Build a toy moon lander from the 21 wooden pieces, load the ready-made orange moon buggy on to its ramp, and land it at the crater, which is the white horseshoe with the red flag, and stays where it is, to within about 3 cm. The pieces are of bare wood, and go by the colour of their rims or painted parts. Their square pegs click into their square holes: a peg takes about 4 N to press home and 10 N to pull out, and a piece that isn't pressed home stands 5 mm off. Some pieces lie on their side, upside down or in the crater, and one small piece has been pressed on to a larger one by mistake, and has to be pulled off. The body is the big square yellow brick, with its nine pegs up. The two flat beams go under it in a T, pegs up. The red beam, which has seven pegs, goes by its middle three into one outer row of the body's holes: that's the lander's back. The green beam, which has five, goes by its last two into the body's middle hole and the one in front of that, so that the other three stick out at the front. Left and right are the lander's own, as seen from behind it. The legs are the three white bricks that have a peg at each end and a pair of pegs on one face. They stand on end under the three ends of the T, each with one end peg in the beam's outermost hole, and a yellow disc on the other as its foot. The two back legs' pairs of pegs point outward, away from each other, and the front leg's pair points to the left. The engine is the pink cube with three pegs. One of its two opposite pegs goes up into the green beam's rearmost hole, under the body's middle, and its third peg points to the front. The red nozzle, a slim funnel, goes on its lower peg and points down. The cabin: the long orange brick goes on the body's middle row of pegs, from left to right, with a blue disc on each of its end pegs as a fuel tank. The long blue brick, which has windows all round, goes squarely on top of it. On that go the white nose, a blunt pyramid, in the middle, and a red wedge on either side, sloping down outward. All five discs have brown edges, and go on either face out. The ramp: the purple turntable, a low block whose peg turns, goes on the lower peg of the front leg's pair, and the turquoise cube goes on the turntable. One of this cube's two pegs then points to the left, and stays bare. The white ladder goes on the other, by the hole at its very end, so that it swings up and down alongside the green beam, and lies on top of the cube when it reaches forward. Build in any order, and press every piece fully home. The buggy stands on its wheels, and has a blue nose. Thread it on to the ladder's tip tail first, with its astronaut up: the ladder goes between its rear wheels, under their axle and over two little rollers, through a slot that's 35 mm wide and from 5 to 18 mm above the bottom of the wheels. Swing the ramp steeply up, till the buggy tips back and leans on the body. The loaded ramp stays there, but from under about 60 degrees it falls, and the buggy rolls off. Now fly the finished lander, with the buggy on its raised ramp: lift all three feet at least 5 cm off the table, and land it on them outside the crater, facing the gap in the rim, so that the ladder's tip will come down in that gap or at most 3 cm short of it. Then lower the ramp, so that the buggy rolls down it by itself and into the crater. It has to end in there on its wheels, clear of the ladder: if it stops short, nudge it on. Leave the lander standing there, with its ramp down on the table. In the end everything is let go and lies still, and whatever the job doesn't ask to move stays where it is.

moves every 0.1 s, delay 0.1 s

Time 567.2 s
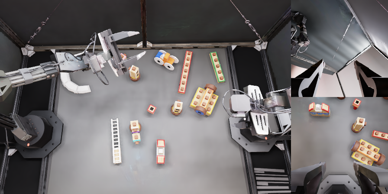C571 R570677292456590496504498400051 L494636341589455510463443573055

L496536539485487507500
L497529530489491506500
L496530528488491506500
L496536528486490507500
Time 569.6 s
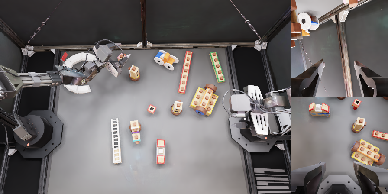C571 R570677292456590496504498400051 L476693370569521570431487572055

L478541503487492506500
L480537502488493506500
L482532501489493505500
L483530500489493505500
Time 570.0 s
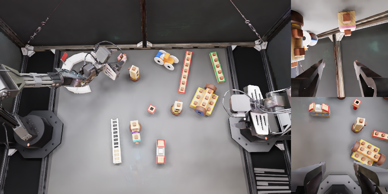C571 R570677292456590496504498400051 L470704370562534571427492568055

L483531498490494505500
L486526499492495504500
L489520500494496503500
L493518503495497503500
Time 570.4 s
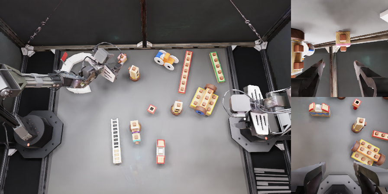C571 R570677292456590496504498400051 L465712369555544571422497563055

L496517505496498503500
L499515507497498502500
L501512509497498501500
L502510510498498500500
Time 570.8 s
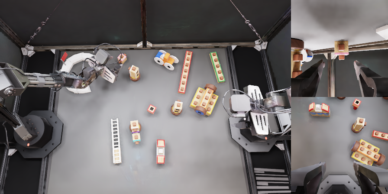C571 R570677292456590496504498400051 L464717368553548570421498561055

L501510510498498500500
L501509509
L501505508
L501502507
